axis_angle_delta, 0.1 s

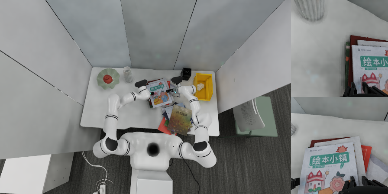R 481 -135 77, 30 29 -91, 32 -93 -19, 19. L 427 31 76, 26 -14 -96, 34 -91 22, 16. Camera 16 49 1310, 30 1 -95, 6 -100 0

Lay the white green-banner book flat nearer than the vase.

right position: 0.1 0.1 -0.6; rotation: 0.62 -0.78 0.13 0.9
left position: -0.2 0.0 -0.7; rotation: 0.54 0.35 -0.77 0.2; gripper: 1.5
